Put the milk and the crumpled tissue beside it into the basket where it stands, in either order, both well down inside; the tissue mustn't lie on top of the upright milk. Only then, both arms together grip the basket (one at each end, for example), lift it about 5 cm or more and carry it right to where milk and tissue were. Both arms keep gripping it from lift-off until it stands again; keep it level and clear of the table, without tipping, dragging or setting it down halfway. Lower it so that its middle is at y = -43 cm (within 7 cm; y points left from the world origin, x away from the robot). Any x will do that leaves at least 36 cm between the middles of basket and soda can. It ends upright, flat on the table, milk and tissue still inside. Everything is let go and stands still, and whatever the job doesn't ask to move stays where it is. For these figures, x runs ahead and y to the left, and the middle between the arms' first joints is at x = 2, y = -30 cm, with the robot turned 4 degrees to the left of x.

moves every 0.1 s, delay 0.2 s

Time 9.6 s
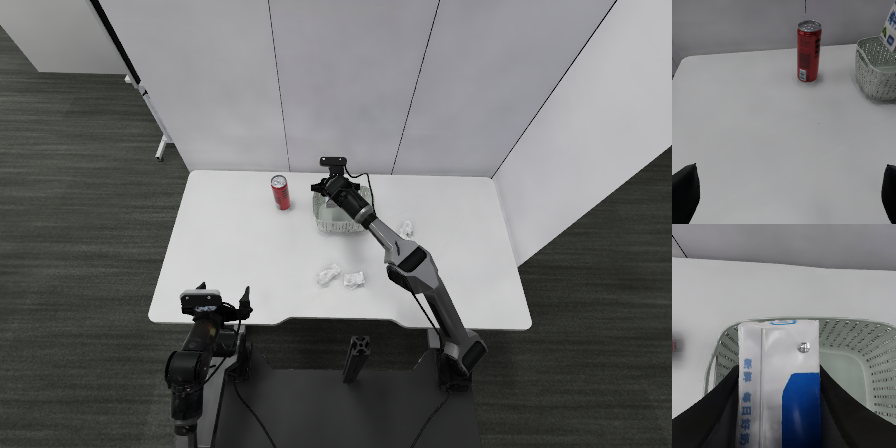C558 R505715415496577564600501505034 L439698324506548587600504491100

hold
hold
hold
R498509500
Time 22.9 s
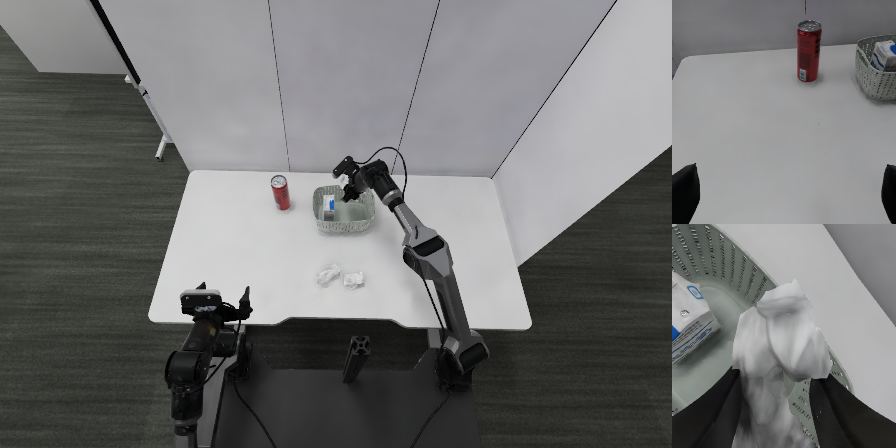C558 R519730422479589541563481575036 L439698324506548587600504491100

R502535500495500497500
R502532500496501497500
R502530501497501498500
R503526501497501498500
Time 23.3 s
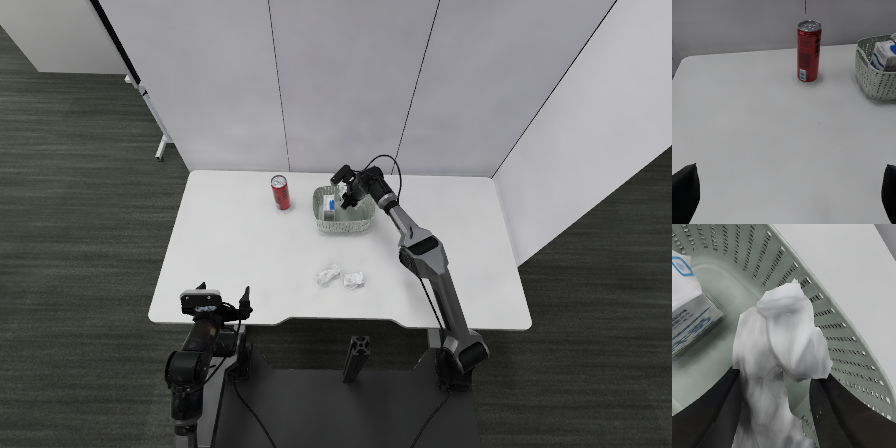C558 R519741421481592535562483577036 L439698324506548587600504491100

R503523500497501498500
R503520500497501498500
R503517501
R503515502
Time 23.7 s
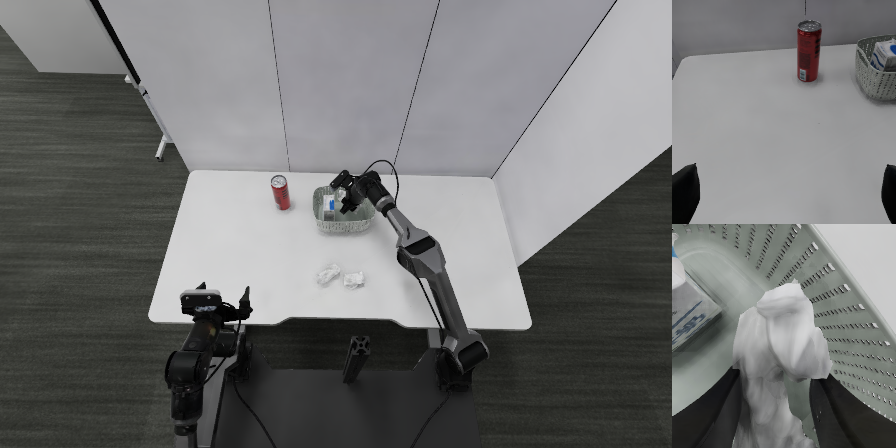C558 R519748421482593533562484577036 L439698324506548587600504491100

R503513502
R503514501498501499500
R504516500498501498500
R504513500498501498514
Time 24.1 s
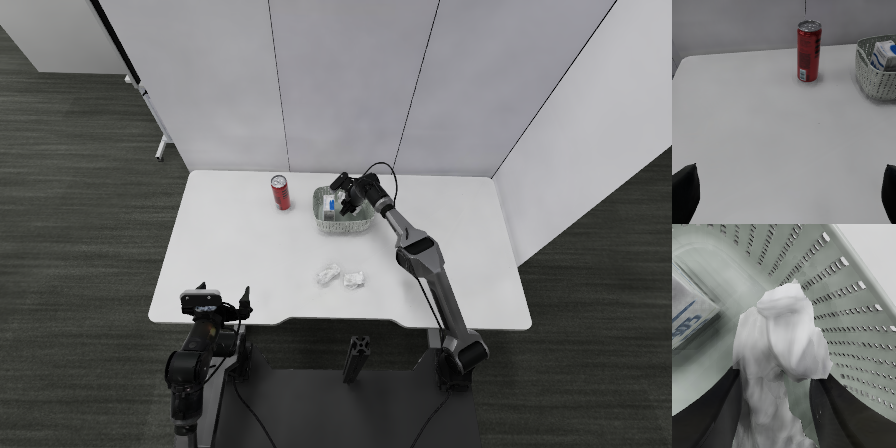C558 R519750421483593533562485577036 L439698324506548587600504491100

R504509500498501499513
R504507500499501499508
R504506501
R504505501
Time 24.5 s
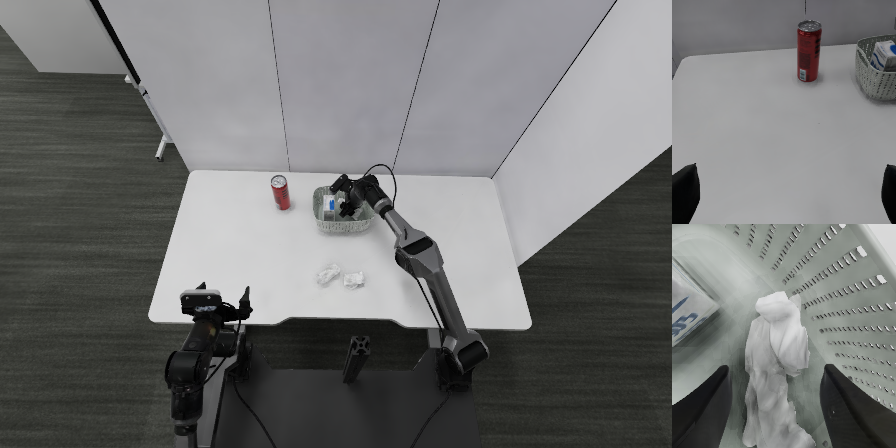C558 R519753421483593531562485577048 L439698324506548587600504491100

R504504501
R504504501
R503504500
R502503500
R501502500
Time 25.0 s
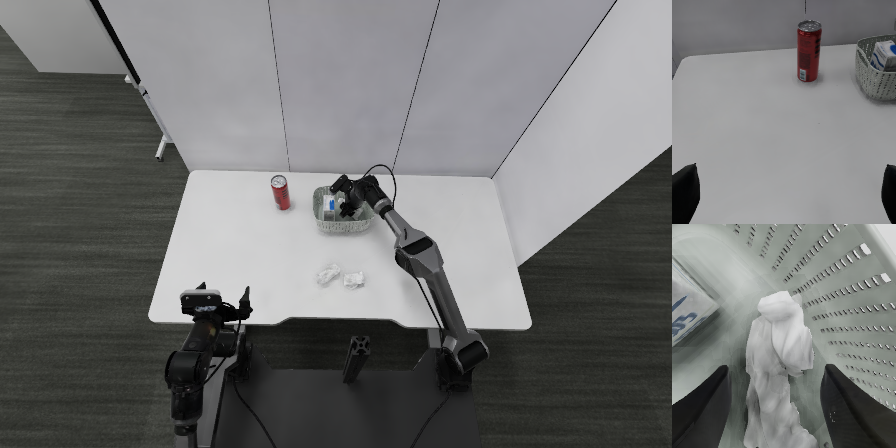C558 R519753421483593531562485577049 L439698324506548587600504491100

R501502500
hold
hold
hold
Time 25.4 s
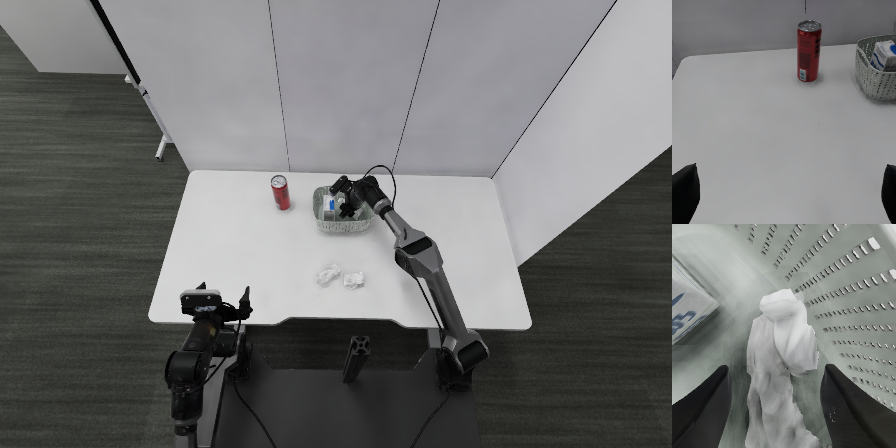C558 R519754421483594531562485577049 L439698324506548587600504491100

R501492500 L501495503498500499500
R501485500502500501500 L501490506497500498500
R501473500503500502500 L502481513494500496492
R500463501505500503500 L503476518493500494492
R499451502507500504500 L506472527491500493488
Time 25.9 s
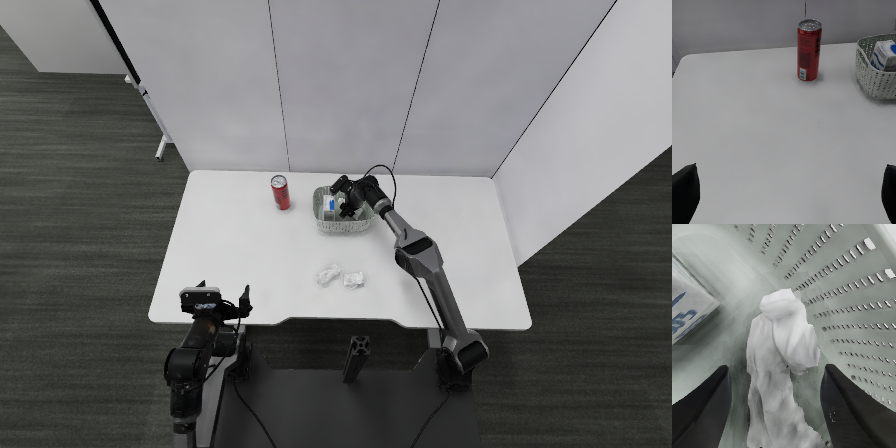C558 R519753420484594531562485577049 L439697325506551586600503491099

R499445502508500504500 L507470534490500493492
R502444500507503505500 L511470547489499493487
R506445497505506506500 L514471556488499493490
R512458493501512507496 L518479564487498494486
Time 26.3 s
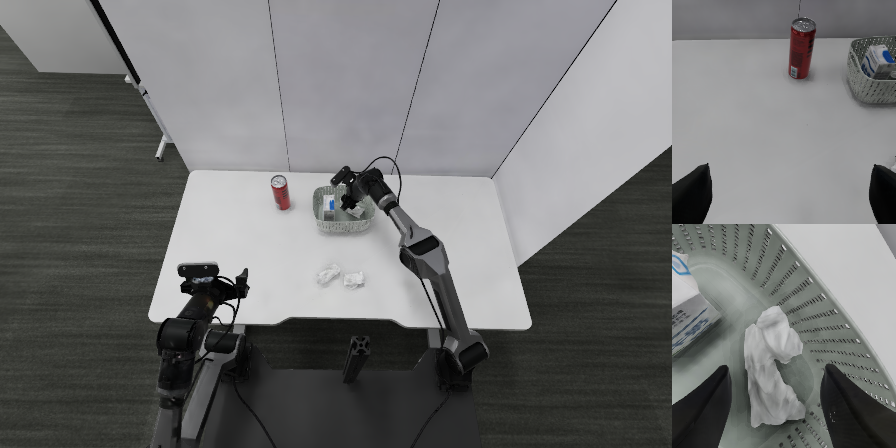C558 R519739422480590538563482576049 L441688333510560579600496491084

R516472490498516507500 L523485567487499493490
R520485489495519507495 L527495569487498494487
R521491491495521507500 L528502570488498495491
R520493492496521507495 L532511568489498495488
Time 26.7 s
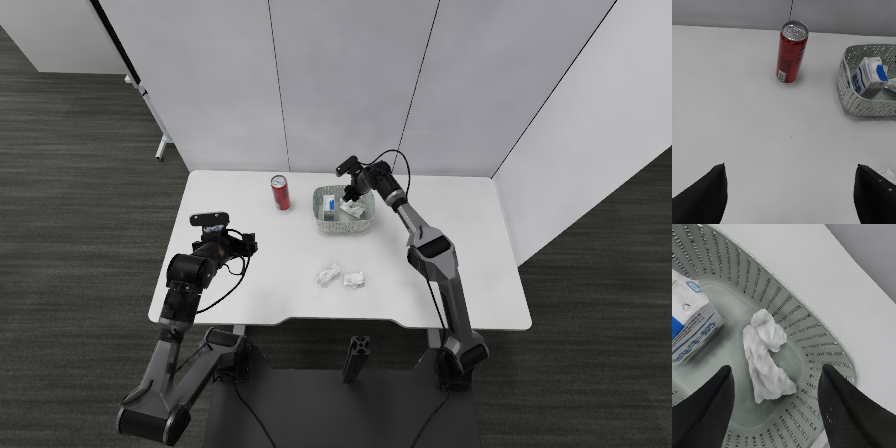C558 R522726419479589541573486567045 L447682353512572568599489494067

R520493492496521507500 L532517566489498497492
R519493492496521507495 L534525562490498498489
R520493493496521508500 L535529559490498498492
R520493493496521508495 L536535555491498498490
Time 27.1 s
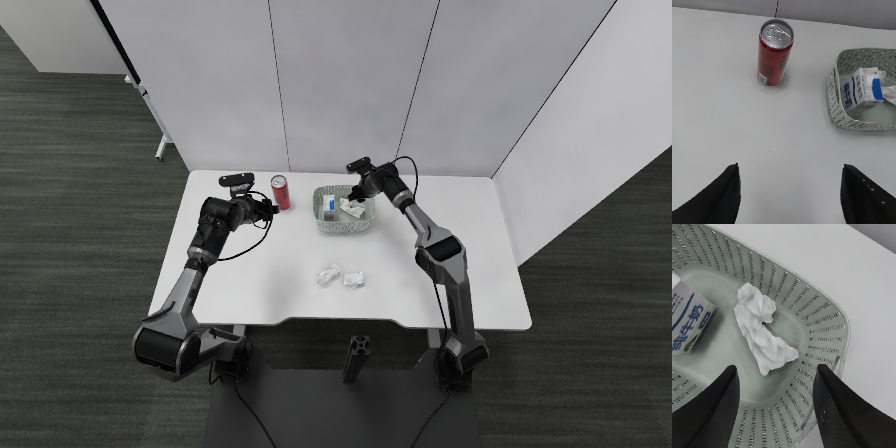C558 R529726415484590540587495548039 L458687375513582556599485499052

R520493492496521508500 L537539552491498499493
R519493492496520507495 L538544547492498499490
R518493492496520507500 L538547543492498500493
R516494493497517506500 L535547536493498500492
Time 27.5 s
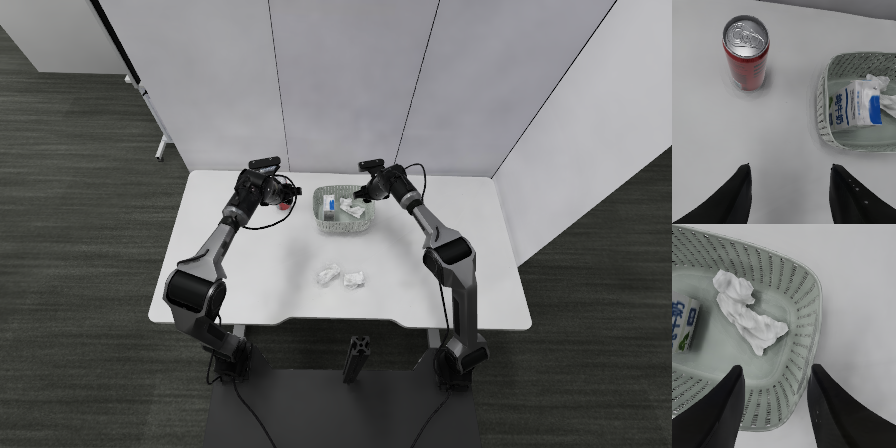C558 R535725412486592538596504526033 L470700393513588545599485503040

R515494494497515506500 L533546531494498501494
R511495496498511504500 L526536522496498500495
R508495497499508503500 L520526516497499500500
R504496498500505502500 L512513509
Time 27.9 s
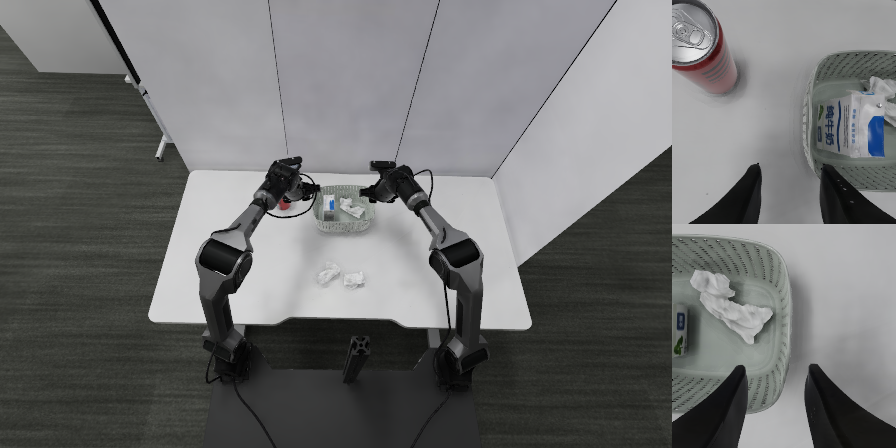C558 R540724410488593536599510507031 L480716404510592537599486507030

R502496498 L507503505
R501496499 L505499502
R501496500 L504498501
R501495500 L504499501
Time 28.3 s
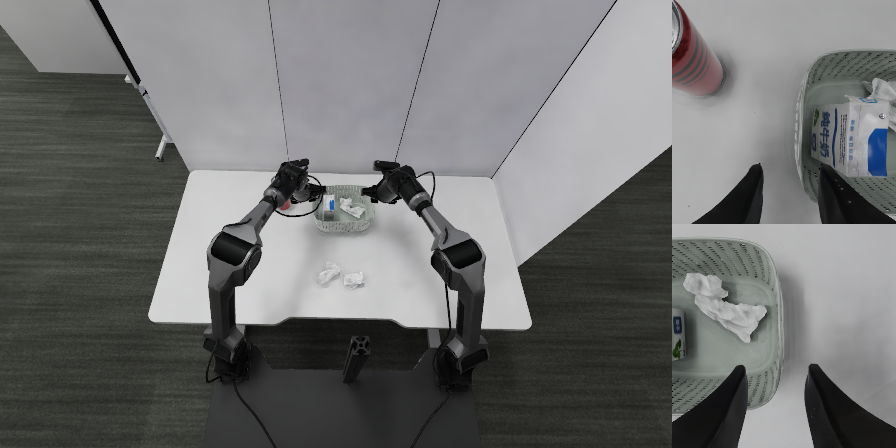C558 R542724409489593536599512501031 L483722407510593535599487508029

R501495500 L504499501
R501496500 L503500501
R500498501
hold
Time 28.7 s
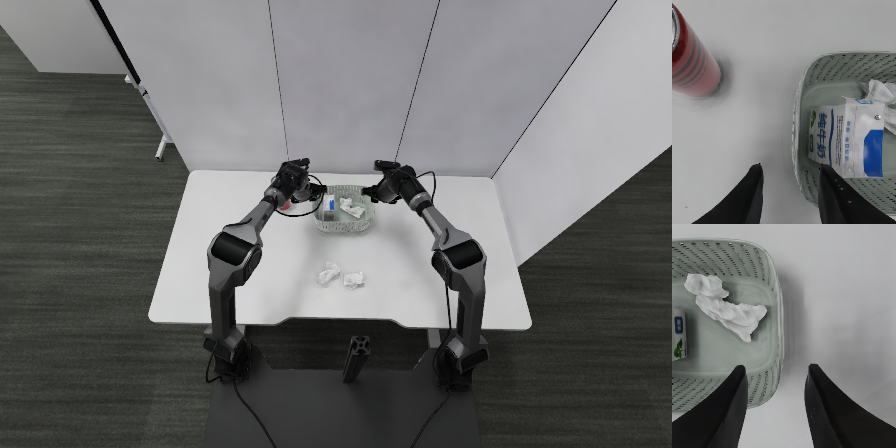C558 R542724409489593536599512501031 L484721407510593535599487508029

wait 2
R500508504 L502509503
R499517507 L504518506501501500500
R498528512499501500494 L506530510
R497537513498502500494 L505537510500502500500
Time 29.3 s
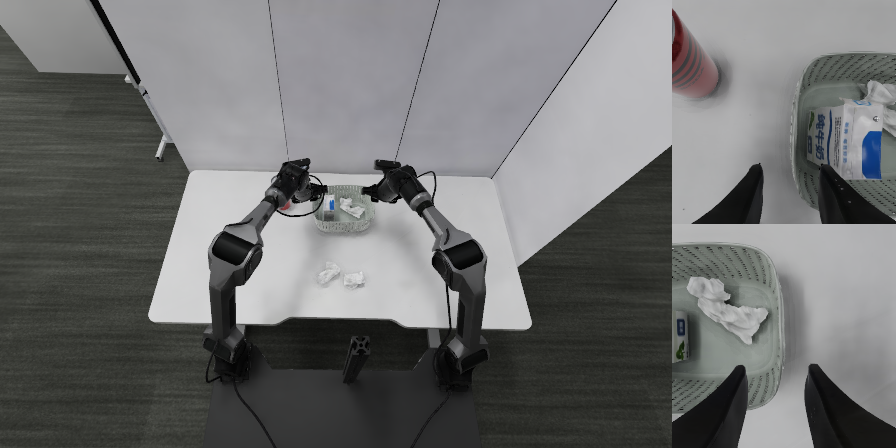C558 R542723410488592537599513501031 L485722408510593536599486507029

R498532510 L503531507
R497526510 L502527506499502501493
R497522509 L501522506499501500493
R497521509 L501521506
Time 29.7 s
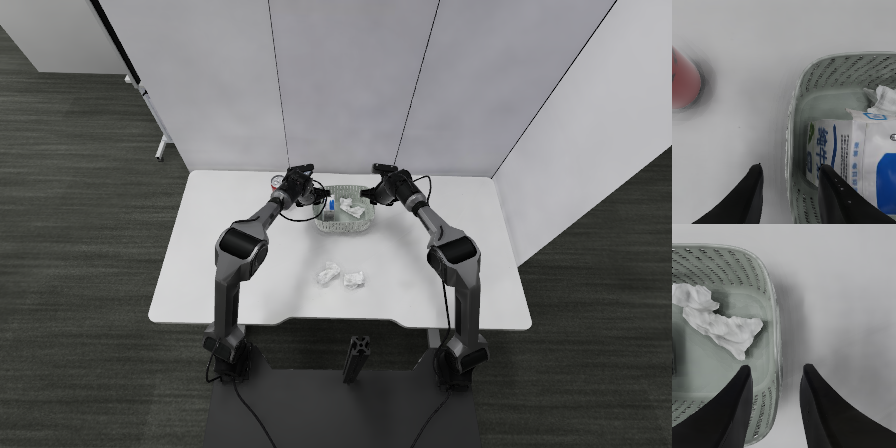C558 R541732413489592536599513499026 L487732411511593536599486506028

R497517507 L500516505
R497514507501500500495 L499513505
R497512506501500500495 L498510505
R497511506 L498509505
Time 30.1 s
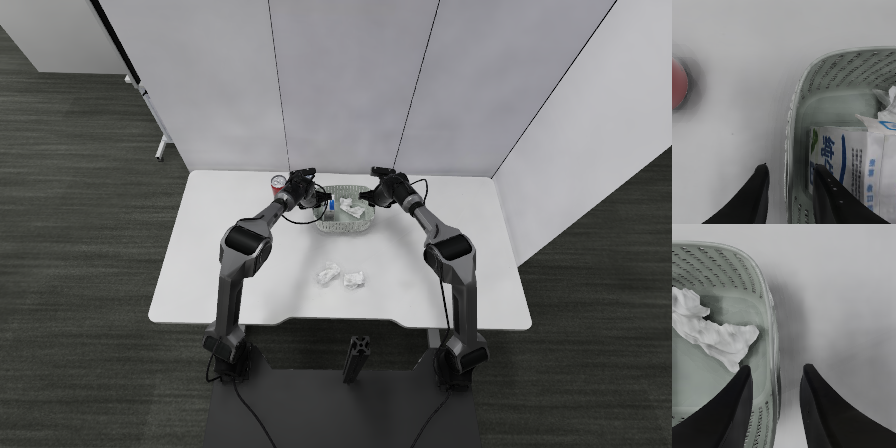C558 R541738415489593536599512499024 L488739412511593535599486506023

R498512504 L498508505
R498511504 L498508505
R498511504 L498507505
R498509504 L497506505
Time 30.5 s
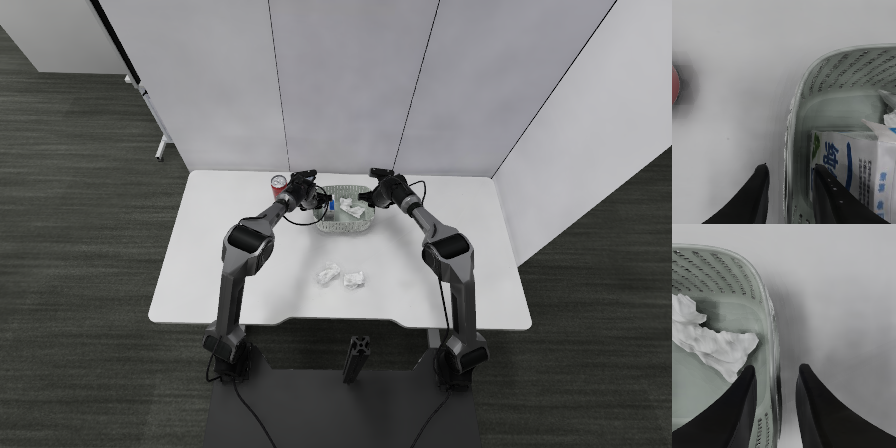C558 R540741416489592537599512499021 L488742413511593535599487506023

R498506503499500500492 L497503503500500500492
R499504503499500500492 L497501502500500500492
R500503502499500500489 L497499502500500500487
R500503500499500500490 L497499502500500500489
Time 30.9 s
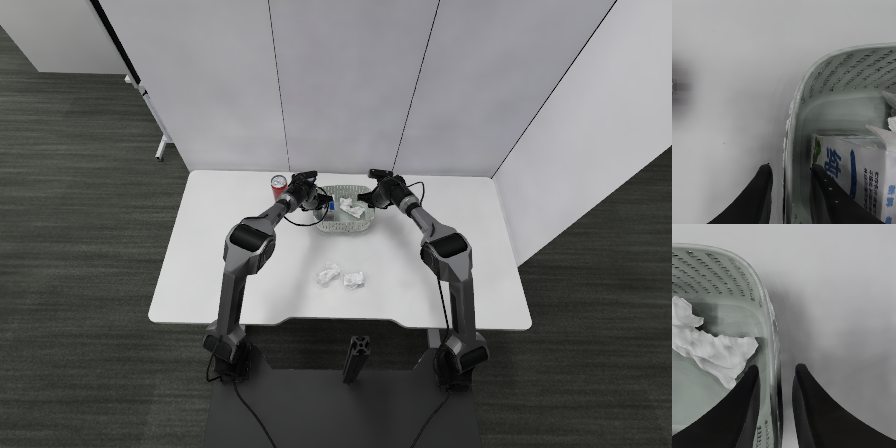C558 R540743417489592537599512500016 L489744414511593535599487505018

R499504499499500500493 L496500502500500500492
R498504499 L498500501
R499504499
R499503499
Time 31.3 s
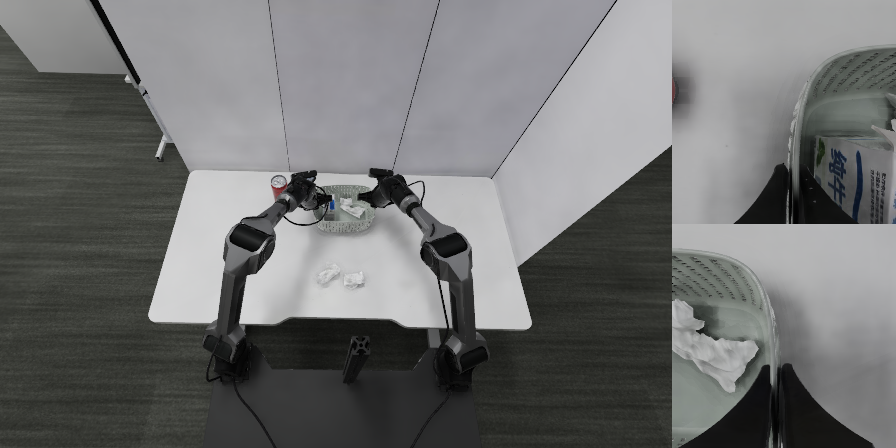C558 R540743418489592537599512501003 L488744415511593535599487505002

R499503499
R499503499
R499503499
R499503499
R500502499
R500502499
R500502499
R500502500
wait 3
R500491499 L500489499
R500480500 L500478499
R500468500 L500467499
R501457500 L501456500
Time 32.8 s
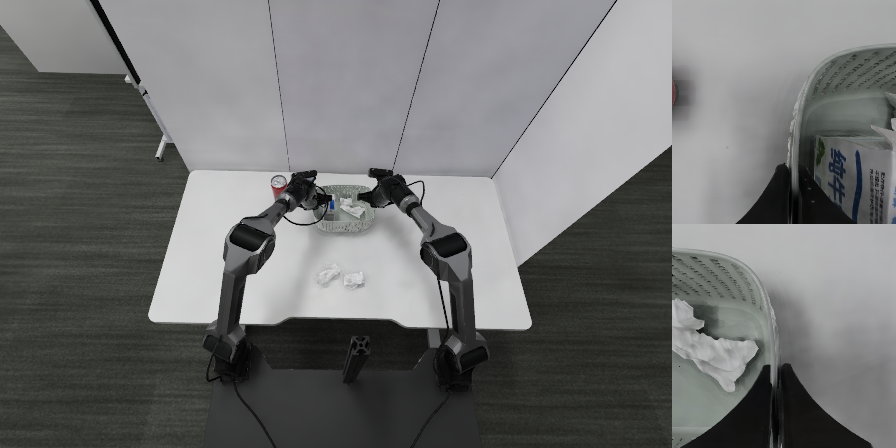C558 R540743417489592537599512500002 L488744415510593535599488504002

R502450502 L502450502
R502447503 L502448502503499498499
R503458502503499500499 L503460501503499498499
R504470501 L503471500503499498499
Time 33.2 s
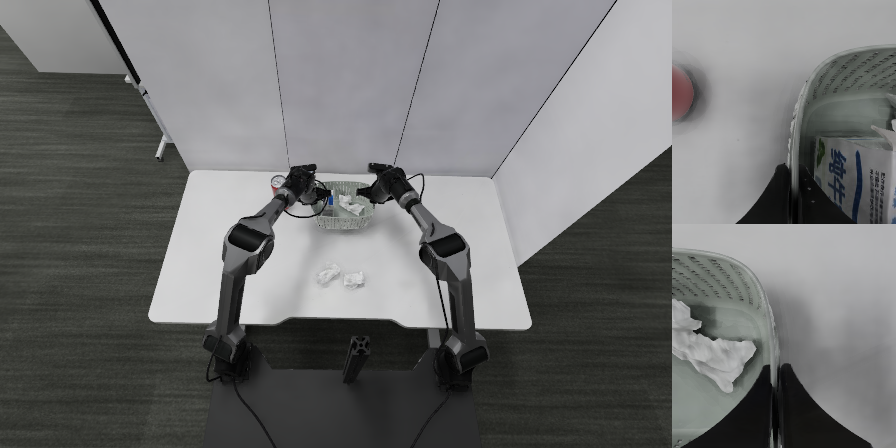C558 R539735417490593534599511499002 L487736415509594532599489504002

R504480501 L503481500503499498499
R504482502503499500499 L503483501503499498499
R504482502503499501499 L503483501503499498499
R504482502503499501499 L504483501503499498499
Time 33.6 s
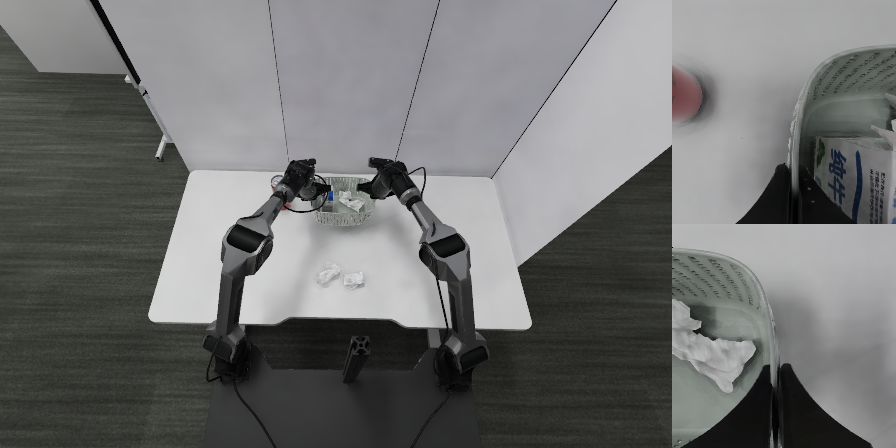C558 R539731417490593534599511499002 L487731415509594532599489504002

R503484502503499500499 L503485501503499498499
R503487502 L503489502503499498499
R503492502 L503494502
R502496502 L503498502
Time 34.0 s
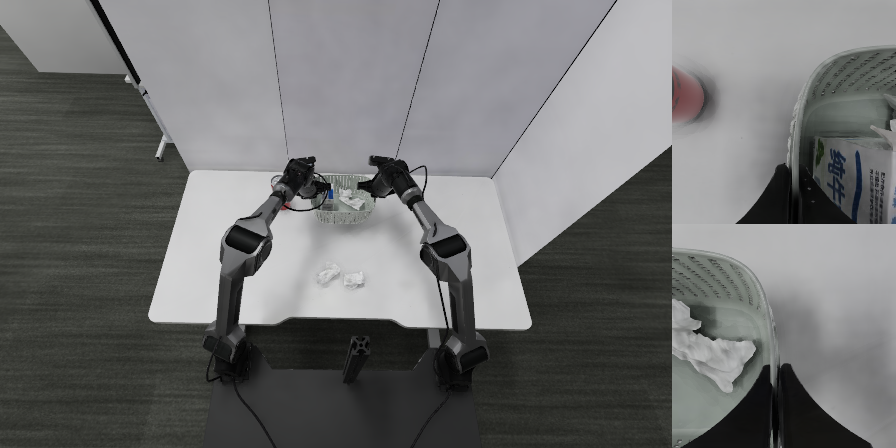C558 R539728417489593535599512499002 L487728415509594533599489504002

R502499502 L502500502
R501499501 L501500502
hold
hold
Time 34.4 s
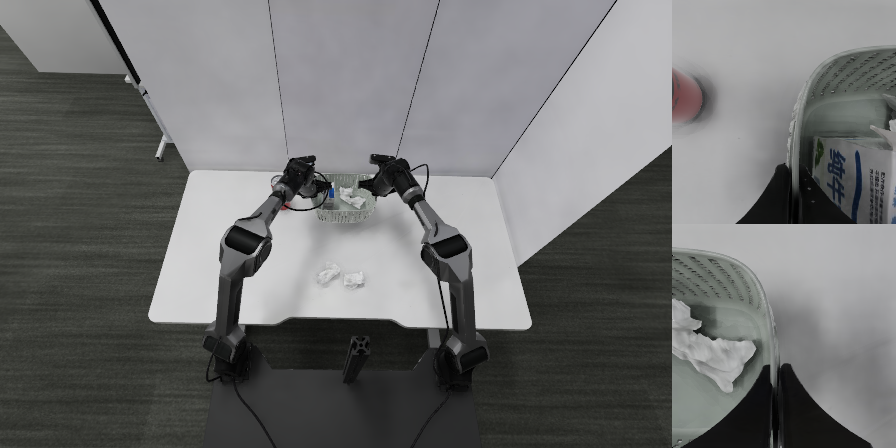C558 R540727417489593536599512500002 L488727415510593534599488505001

hold
R509500493500501501499 L510501495
R519501486500502501499 L519501489500501500499
R528502478 L528501482500502500499
R532502475500503500499 L532502479
R526502479 L526502482500501501499
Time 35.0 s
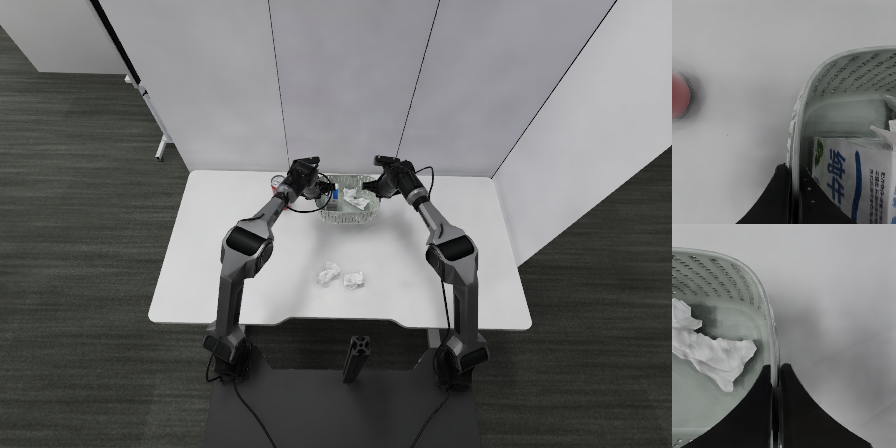C558 R544726415490593536599511499002 L492727413511593535599487503001

R526503479500502501499 L525502482500501501499
R527503477500503501499 L527503480499502501499
R524504479 L523503482
R525504478 L524503481499502502499
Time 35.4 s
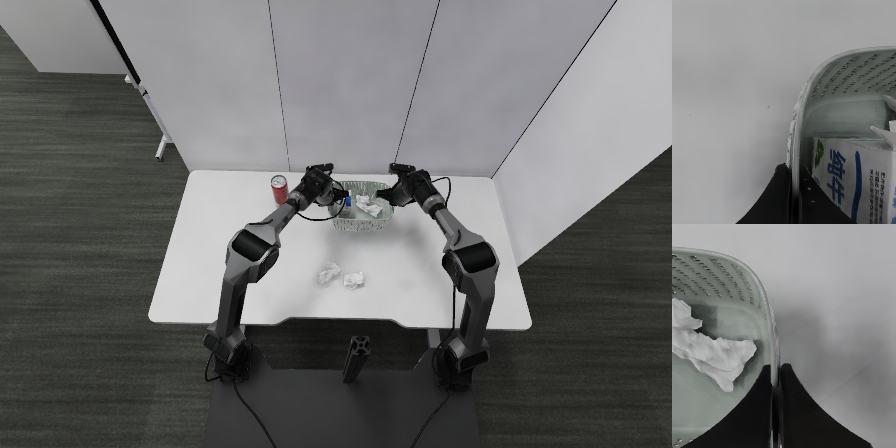C558 R554726407492593537599511496002 L502727406513593535599486501001

R527504477500502502499 L526504479
R524504479 L523504481499501502499
R525504478499502501499 L524504481499501502499
R527504477499503501499 L526505481499502502499
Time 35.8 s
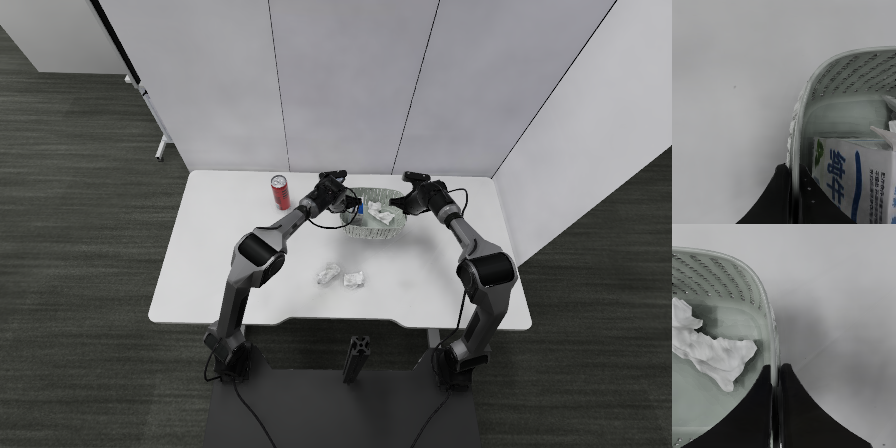C558 R564725399492592538599511494002 L512726400514593535599486498001

R524505480500503502499 L523505483499502502499
R525508478500503502499 L524508482499502503499
R527511477499503502499 L526510481499502503499
R522510481 L521510484499501503499
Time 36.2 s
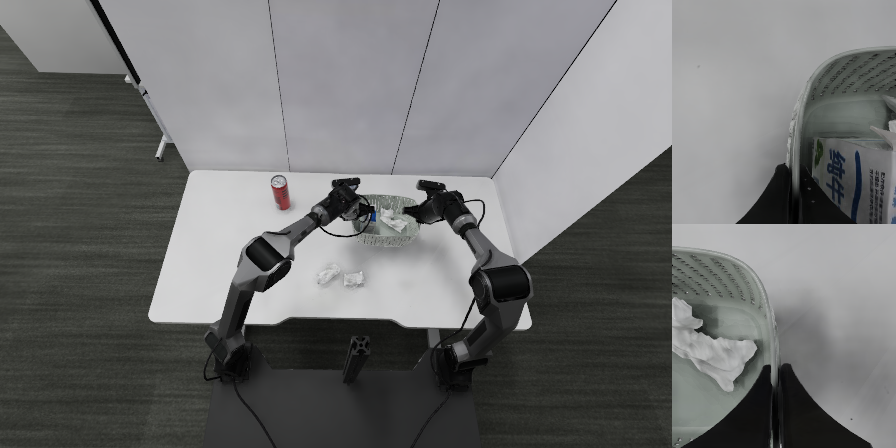C558 R573725391494592538599510492002 L521726394515592535599485496001

R515520486 L514521488499500503499
R508527491 L507529492499500503499
R504528494 L503530495499500503499
R501527497 L500530497
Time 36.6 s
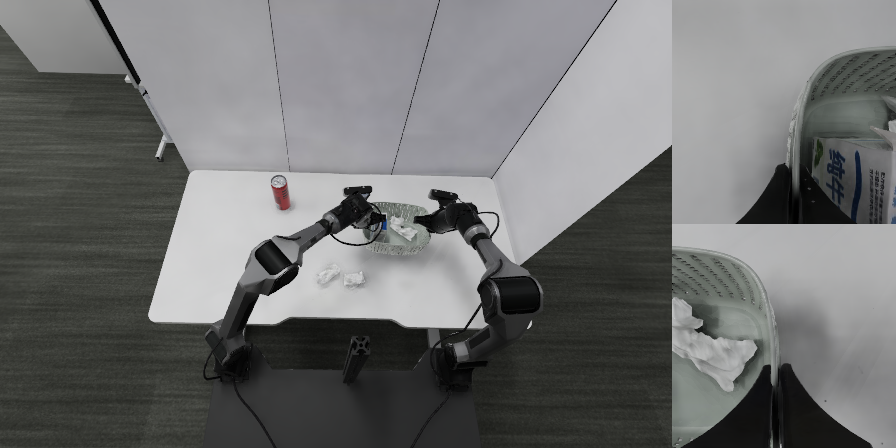C558 R581729385494592538599511490002 L529729388516592535599486494001

R498525499 L497528499
R496524500 L495526500499500503499
R496521500 L494524500499500503499
R496518500 L494521500499500503499
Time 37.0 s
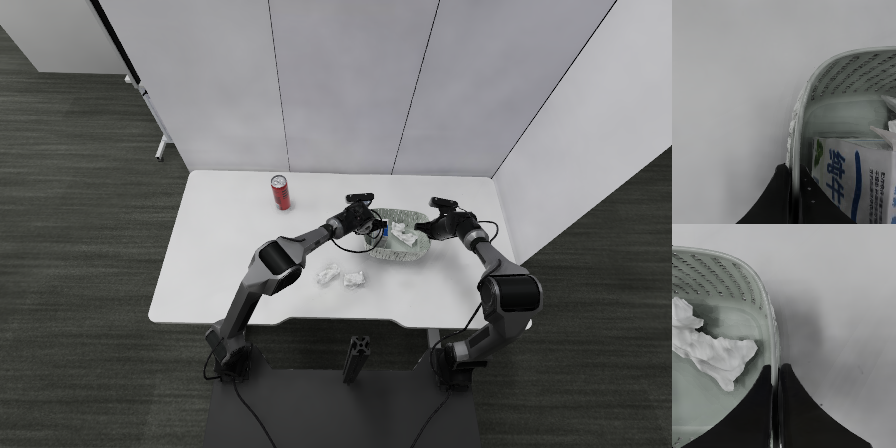C558 R582735384494592538599511490002 L530736388516592535599486493001

R496514500 L494517500499500503499
R496514500 L494516500499500503499
R496514500 L494517500499500503499
R496515499 L494518500499500503499
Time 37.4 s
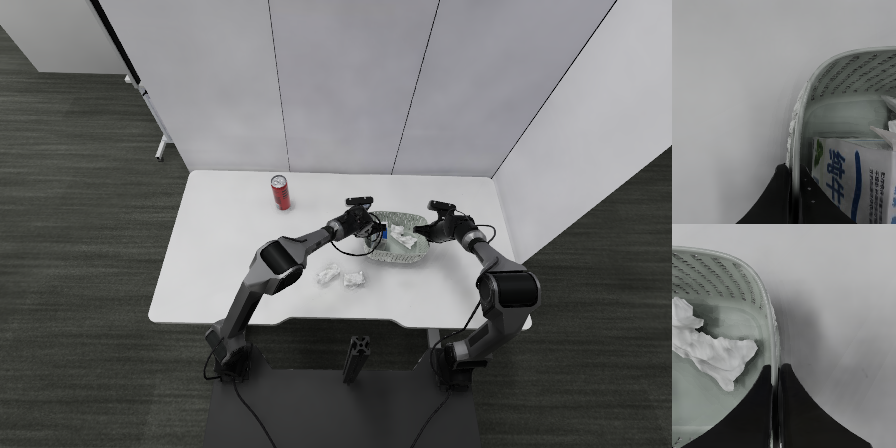C558 R582739384494592538599511490002 L530740387516592535599485493001

R496515499 L494518500499500503499
R496513499 L494515500499500503499
R496510499 L494512500499500503499
R496508499 L494510500499500503499
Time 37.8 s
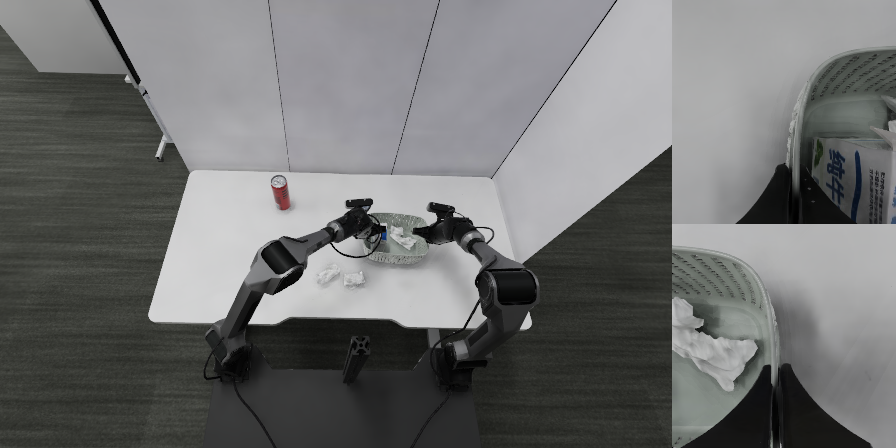C558 R582741384494592538599511490002 L530742387516592535599485493001

R496507499 L494510499499500503499
R496507499 L494509499499500503499
R497505499 L495508499
R497503499 L496505500
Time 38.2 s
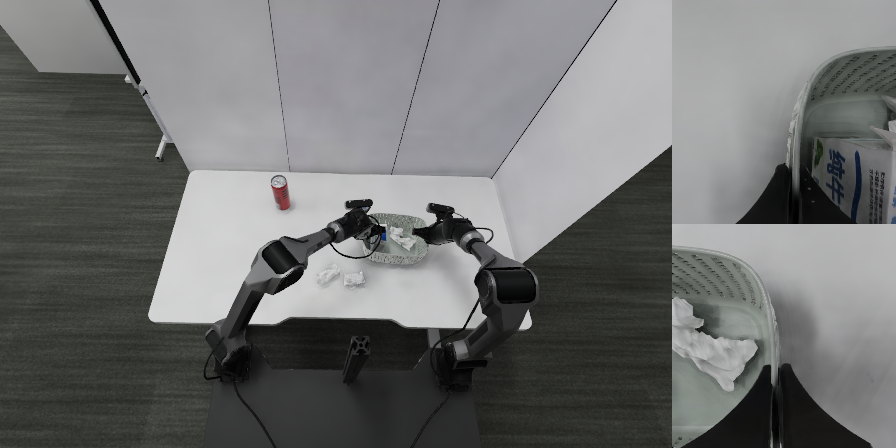C558 R582743384493592538599511490002 L530744387516592535599486494001

R498503499 L496505499
R498503499 L497505498
R498503499 L498505498
R499502499 L498504498
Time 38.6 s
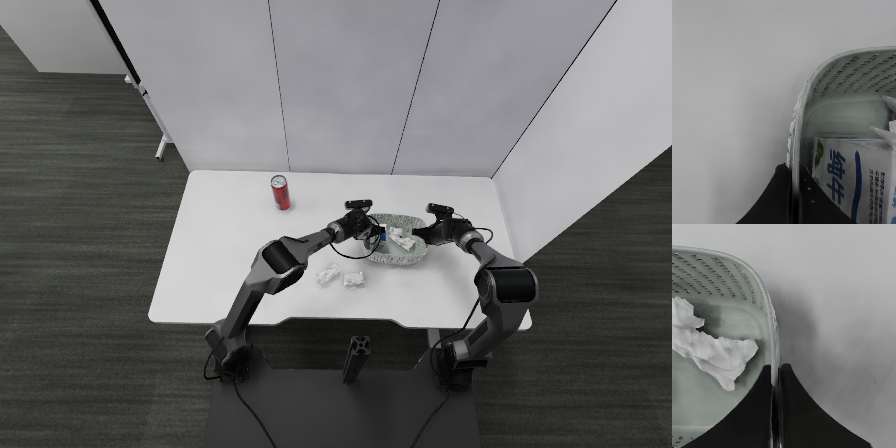C558 R582743384493592538599512490002 L530744388515592535599486493001

R499502499 L497504498
R499502499 L498503498
R499502499 L498503498
L498503498
L498503499
L498503499
L498502499
L499502499
L499502499
L500502499
hold
R500501499500501500521 L500501499499500500521
R500501499500501500521 L500501500499500500521
R501502499500499499514 L499502499499500500514
R502499498500495497500 L501498501
R502497500501494497500 L503494502
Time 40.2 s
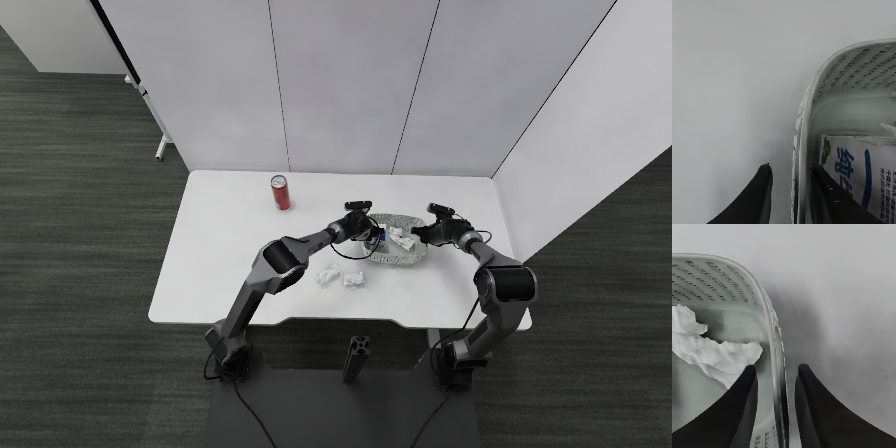C558 R581744384492592538597516483021 L529746387513593534599488494020

R501497500501495497500 L504493503
R501497500501497498500 L504493502
R502487495 L502483498
R503476490 L500473494
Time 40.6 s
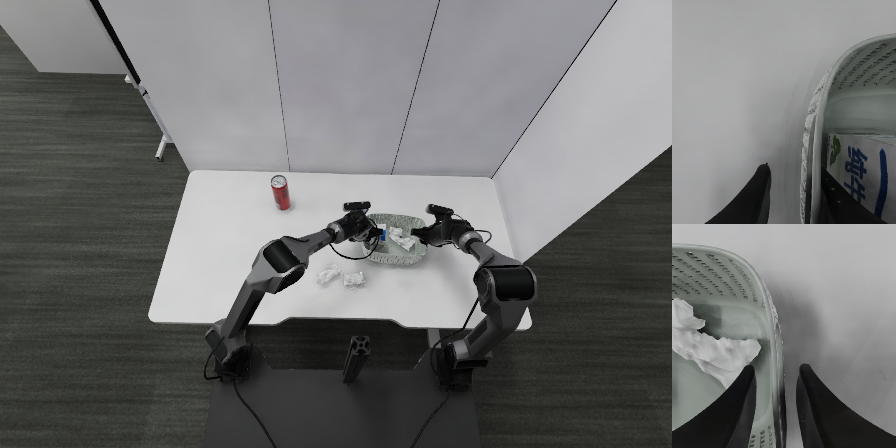C558 R581744384492592538598514486022 L528747387512594533599489495021

R505461479500499499508 L494457484501501499508
R506451471499500499508 L488448474500501501508
R507453460499500500525 L479452464500501502526
R508459453498501500522 L473459459499501502523
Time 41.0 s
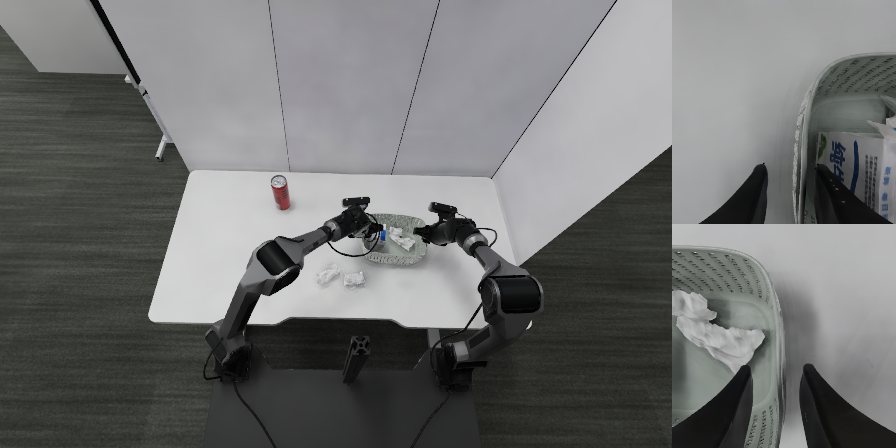C558 R582736381492592539598514488027 L527737386515592535599486495026

R508471459498501500520 L475473465499500501521
R506481467498502500510 L479482474499500501511
R505491481498501500505 L488492485499500501506
R504497490 L494498491
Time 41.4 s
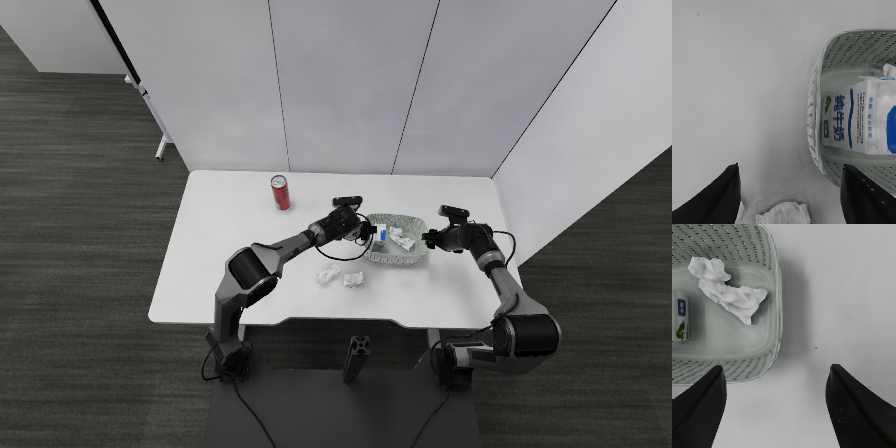C558 R583722368492591540599514490057 L520723375515592535599486494056

R503500495 L498501494
R502500497 L499501495
R502500497 L499501495
R502500497 L499501495
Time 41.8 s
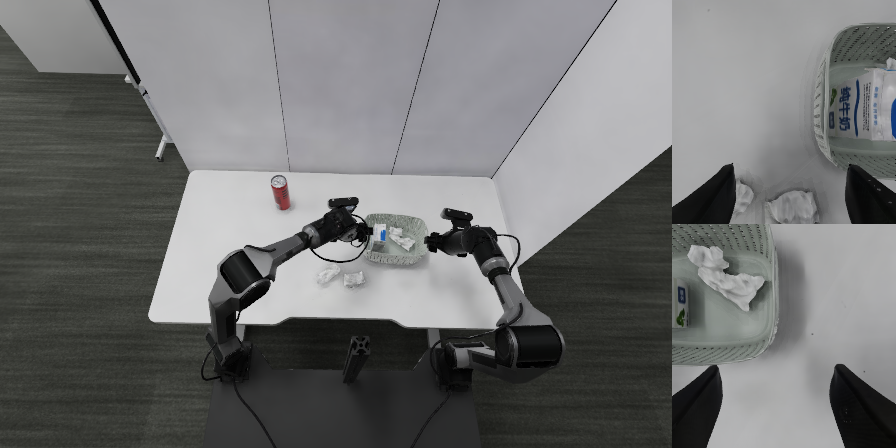C558 R583720365492592539598513489059 L517721374515592535599486494059

R501500498 L499501496
L500500498
hold
hold
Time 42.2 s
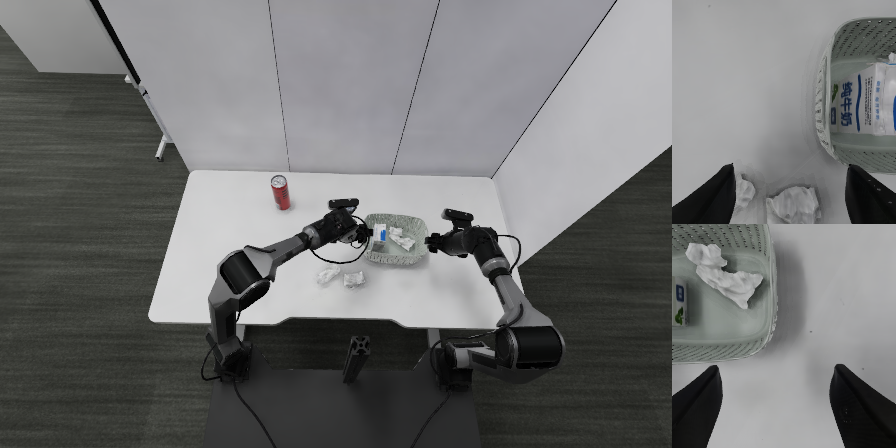C558 R584720365492592538598513489059 L517721373515593534599487493059

hold
hold
hold
hold
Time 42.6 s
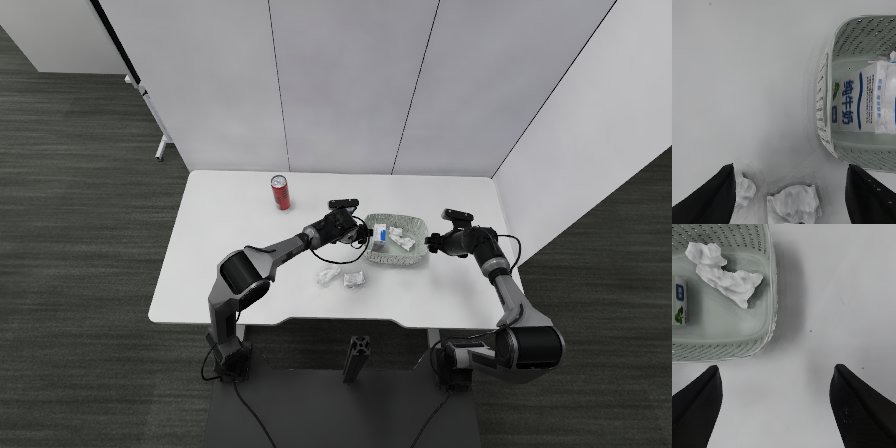C558 R584720364492592538598513489059 L517721372514593534599487494059

hold
hold
hold
hold
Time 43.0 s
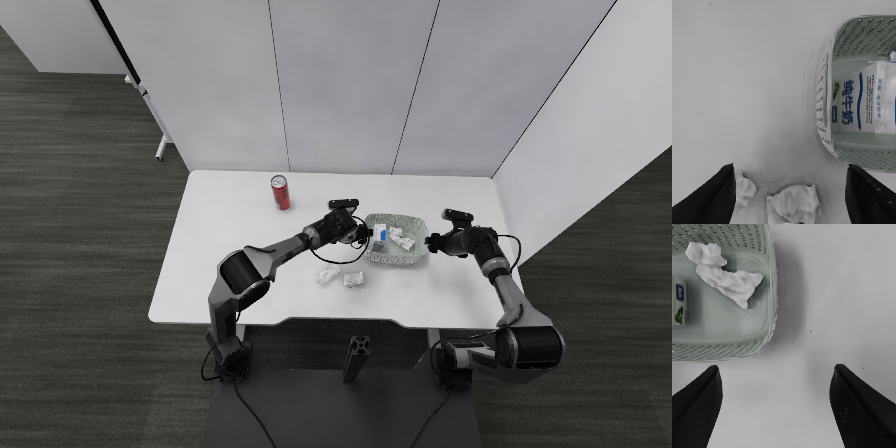C558 R584720364492592538598513489059 L517721372514593534599487494059

hold
hold
hold
hold
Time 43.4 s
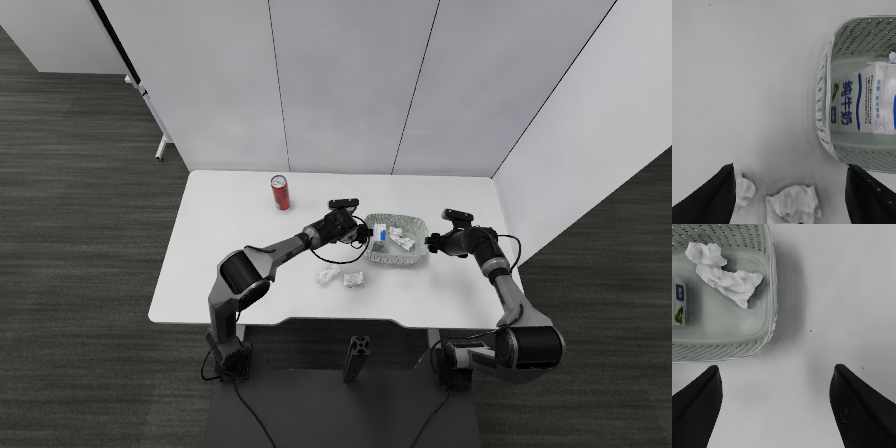C558 R584720364492592538598513489059 L517721372514593534599487494059

done
